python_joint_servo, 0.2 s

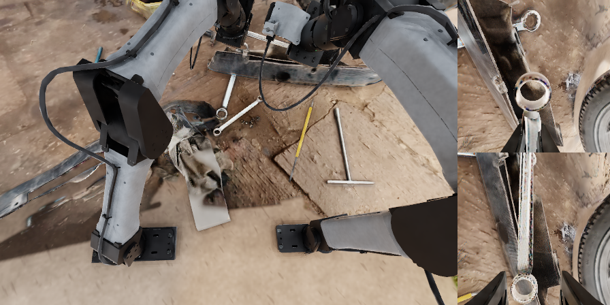R joints 9 94 88 -41 5 -65, 449 -180 259, 69 2 -73, 70 -31 65, 39. L joints -29 138 141 -53 0 -93, 539 -56 215, 56 -30 -77, 70 -32 64, 11. Camera 55 1 598, 33 -3 -94, -3 -100 2
right.servo_j([0.161, 1.637, 1.541, -0.718, 0.087, -1.136])
right.gripper.move(0.039)
left.servo_j([-0.501, 2.415, 2.456, -0.919, -0.006, -1.625])
left.gripper.move(0.011)

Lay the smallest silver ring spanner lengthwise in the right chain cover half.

right.servo_j([0.174, 1.686, 1.540, -0.682, 0.096, -1.124])
right.gripper.move(0.036)
left.servo_j([-0.501, 2.425, 2.469, -0.930, -0.006, -1.621])
left.gripper.move(0.000)
